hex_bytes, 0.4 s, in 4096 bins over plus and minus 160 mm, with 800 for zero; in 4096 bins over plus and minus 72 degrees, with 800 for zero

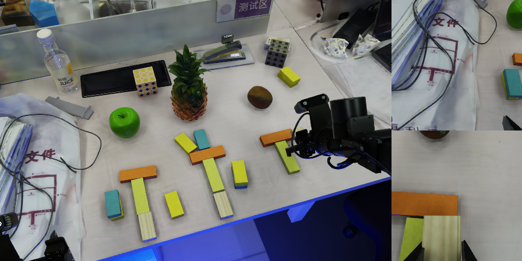R 261 661 444, -21 77 60, 94 0 33, 29. L -286 556 161, -22 57 79, 96 0 27, 87. Camera 720, 0 82 58, 100 0 0

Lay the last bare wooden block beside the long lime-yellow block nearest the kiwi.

4F367E5FD7DF80F830D2C800800800800800800009
